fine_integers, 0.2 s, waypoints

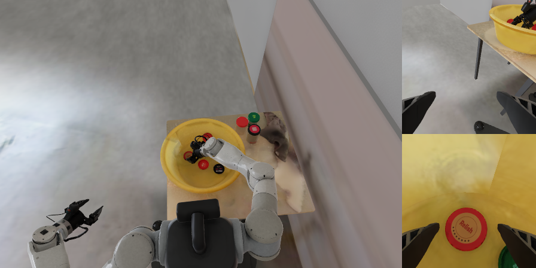R 558 22 42, 33 56 -76, 87 -50 0, 82. L 253 505 185, 70 -41 -58, -49 -87 2, 82. Camera -124 -9 1301, 55 -3 -84, -9 -100 -3
55809,2188,4224,-23038,-13355,-8543,8179,25312,50529,18481,25097,-6512,12807,8240

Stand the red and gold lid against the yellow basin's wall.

56060,3284,1746,-23058,-13348,-8463,8240,25312,50529,18481,25097,-6512,12807,8240
